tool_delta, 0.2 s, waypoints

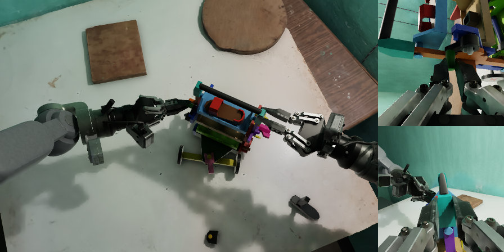R 154 669 262, -90 0 44, 44 -1 90, 21. L -5 745 318, 93 20 30, -12 96 -25, 11. Camera 922, 0 94 33, 100 0 0

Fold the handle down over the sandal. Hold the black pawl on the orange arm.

R500500500500500500479 L502498499510500510489
